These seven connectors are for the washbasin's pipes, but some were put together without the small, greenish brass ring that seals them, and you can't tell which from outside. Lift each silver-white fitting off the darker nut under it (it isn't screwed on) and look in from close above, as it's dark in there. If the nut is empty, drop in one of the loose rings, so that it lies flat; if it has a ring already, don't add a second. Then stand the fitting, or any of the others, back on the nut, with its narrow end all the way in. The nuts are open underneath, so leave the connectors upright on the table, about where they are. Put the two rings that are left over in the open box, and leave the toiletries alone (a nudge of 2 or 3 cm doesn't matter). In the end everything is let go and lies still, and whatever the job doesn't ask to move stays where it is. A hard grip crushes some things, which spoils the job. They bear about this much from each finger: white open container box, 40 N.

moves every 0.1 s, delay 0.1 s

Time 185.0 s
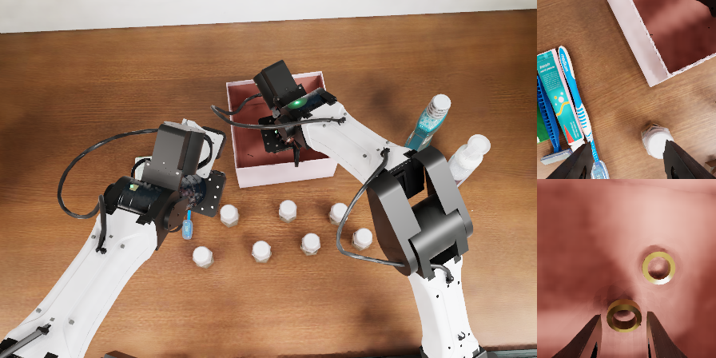C568 R505717363491594534596500527043 L471692327515587547595500469043

hold
hold
hold
R498490503501500501500
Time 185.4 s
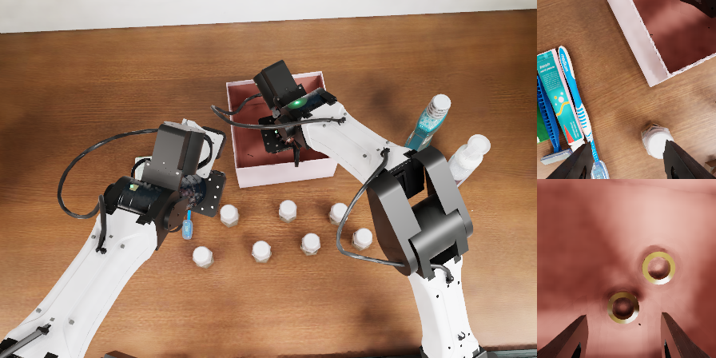C568 R505717363491594534596500527043 L471692327515587547595500469043

R496480506502500501500
R496466507503500502500
R494453510505500503500
R496439507505501503500
R499427504505502503500
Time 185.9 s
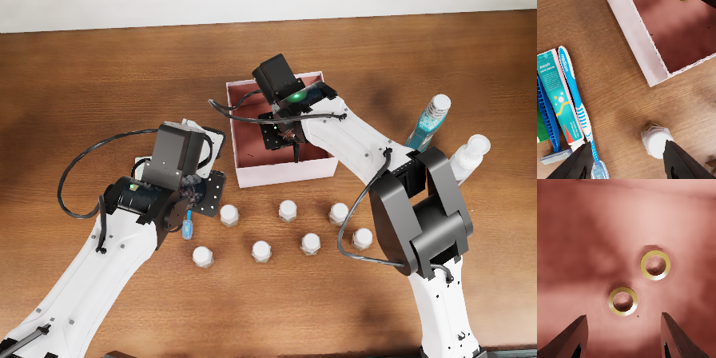C568 R505712362493595530596499527043 L471692327515587547595500469043

R507430495506503504500
R514436487507504504500
R519448481504504503500
R526465474502505502500
